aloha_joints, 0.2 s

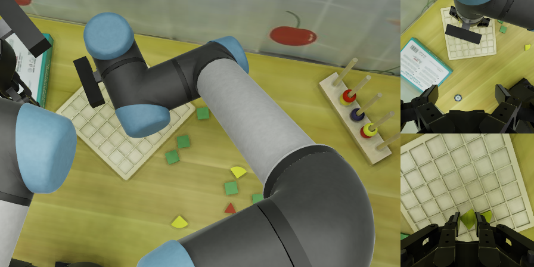R joints -148 -61 104 -132 -90 271, 431 199 48, 0 0 -100, 86 51 0, 22. L joints -188 -115 114 -89 -91 34, 325 314 331, 0 -2 -100, -67 -74 1, 85. Camera 138 15 1012, 23 3 -97, 13 -99 0
[-3.285, -2.013, 1.996, -1.556, -1.590, 0.596, 1.00, -2.578, -1.071, 1.808, -2.304, -1.572, 4.736, 0.26]

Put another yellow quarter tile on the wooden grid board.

[-3.285, -2.013, 1.996, -1.556, -1.590, 0.596, 1.00, -2.535, -0.959, 1.655, -2.264, -1.571, 5.000, 0.15]
